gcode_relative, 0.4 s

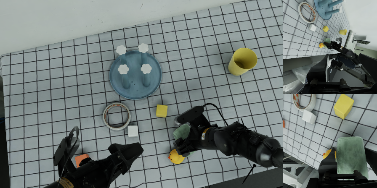R 242 -116 34, 16 27 -95, 27 -94 -22, 70. L 224 62 269, 23 -73 -65, 27 -59 76, 89. Camera 202 20 778, 28 -5 -96, -27 -96 -3

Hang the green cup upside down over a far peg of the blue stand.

T1 G91 G1 X0.0 Y0.4 Z-0.2 A-0.2 B-0.1 C0.3 S61.2
T2 G91 G1 X0.8 Y-1.6 Z-1.2 A0.0 B0.2 C0.1 S88.5
